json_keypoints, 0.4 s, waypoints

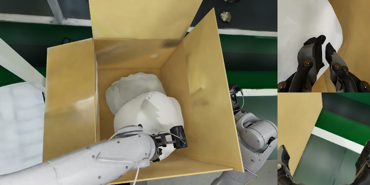R 453 -442 313, 73 32 -61, 39 -92 -1, 121. L 239 -170 360, -9 -53 -85, -98 -12 18, 0. Camera 301 18 1033, 22 -17 -96, -5 -98 17
{"right": {"points": [365.8, -479.7, 386.0, 425.8, -377.0, 313.9, 480.9, -506.4, 312.6]}, "left": {"points": [249.9, -107.1, 461.0, 229.3, -171.5, 361.4, 248.8, -169.1, 357.8]}}

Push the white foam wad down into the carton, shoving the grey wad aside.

{"left": {"points": [258.0, -108.0, 446.4, 237.4, -172.5, 346.8, 256.9, -170.1, 343.2]}}
